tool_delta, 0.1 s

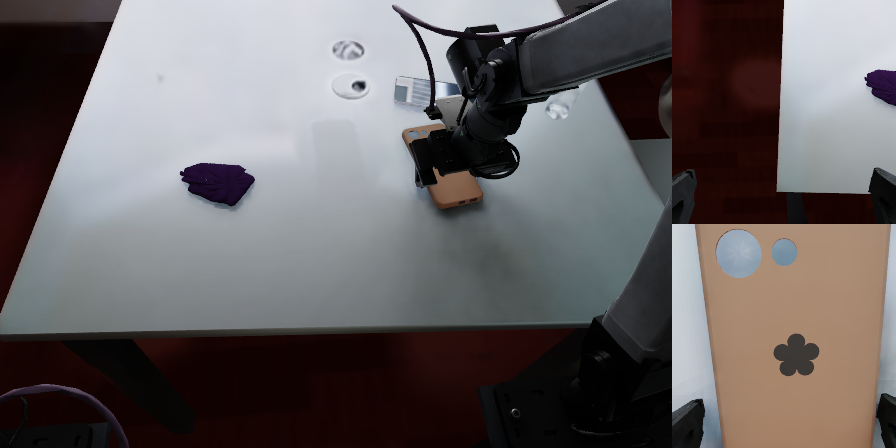R 202 551 467, -6 97 22, 97 0 26, 90. L -380 248 329, -2 88 47, 100 -2 8, 90. Camera 566, 4 83 56, 100 -5 0

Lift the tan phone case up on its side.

R500500500500500500500
